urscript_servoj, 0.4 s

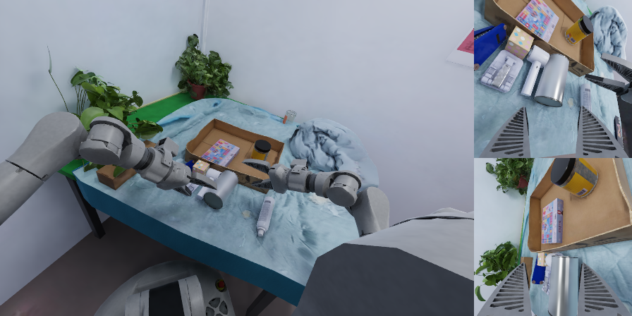R joints -89 -20 40 -110 123 -62 -43, 350 -343 138, 76 38 -52, -35 -43 -83, 99. L joints 37 22 38 -94 -118 66 48, 314 -142 122, 10 -69 -72, -39 -69 61, 97. Base. Head -24 41. Camera -109 0 632, 68 -40 -61, -35 -91 20
servoj([-1.5498, -0.3505, 0.7033, -1.9129, 2.1452, -1.0866, -0.7589]) # right
rq_move(45) # right
servoj([0.6487, 0.3827, 0.6609, -1.6480, -2.0570, 1.1505, 0.8449]) # left
rq_move(49) # left
set_base([0.000, 0.000, 0.0000])
set_head([-0.4204, 0.7170])

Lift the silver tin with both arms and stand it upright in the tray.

servoj([-1.5146, -0.6109, 0.5203, -1.7962, 2.3221, -0.9602, -0.8612]) # right
servoj([0.4295, 0.3031, 0.8769, -1.4561, -2.0230, 1.1632, 0.7642]) # left
rq_move(50) # left
set_base([0.000, 0.000, -0.0003])
